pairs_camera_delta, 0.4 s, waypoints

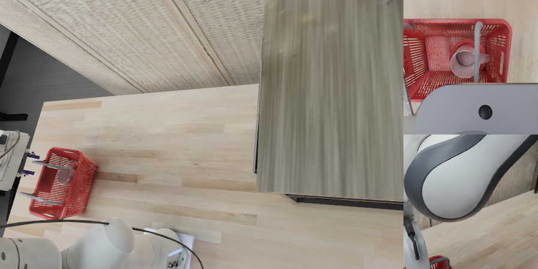R -617 110 972, 40 29 87, 20 -95 23, 47. Camera 869, -40 -30 -87

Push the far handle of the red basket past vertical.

position x=-17 y=-14 z=-36 rotation rx=-0.3 ry=+0.4 rz=-0.1 grip=+13
